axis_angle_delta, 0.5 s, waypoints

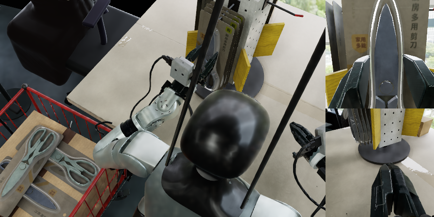R 266 -110 171, 55 82 -17, 83 -56 -1, 0. L 314 151 239, 91 -16 38, -17 -98 0, 37. Camera -213 -34 870, 44 27 -86, 52 -86 0

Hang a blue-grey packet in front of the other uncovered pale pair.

right position: 0.0 0.0 0.0
left position: -1.4 0.2 0.8; rotation: -0.08 -0.82 -0.57 4.6; gripper: 0.0
